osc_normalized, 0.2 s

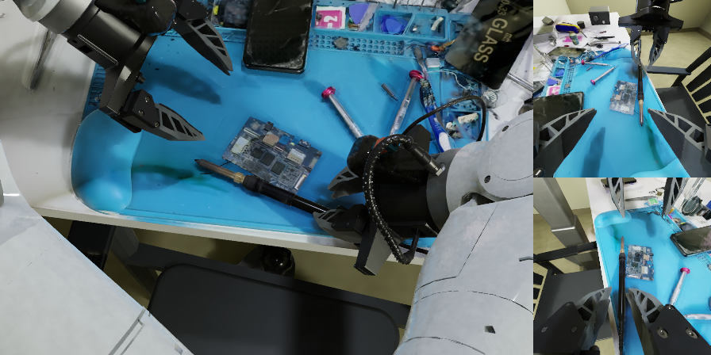R 191 -423 47, 14 63 -76, 98 -22 1, 28. L 268 -276 77, -8 -71 -70, -99 12 -1, 79. Camera -85 -411 711, 40 8 -91, 20 -98 0

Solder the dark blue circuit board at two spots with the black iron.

[0.039, 0.065, -0.084, -0.003, -0.007, -0.004, 0.28, 0.000, 0.000, 0.000, 0.000, 0.000, 0.000, -1.00]
